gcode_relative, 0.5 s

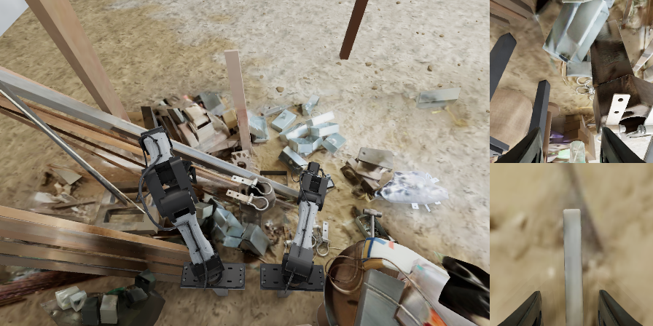R 491 -341 16, 16 -42 -89, -95 -31 -3, 39. L 283 228 452, -14 -36 -92, 93 -36 0, 40. Camera -170 -1 1298, 55 3 -83, 3 -100 -2

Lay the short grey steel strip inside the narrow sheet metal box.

T1 G91 G1 X0.6 Y-0.2 Z-0.2 A0.1 B0.1 C0.0 S39.9
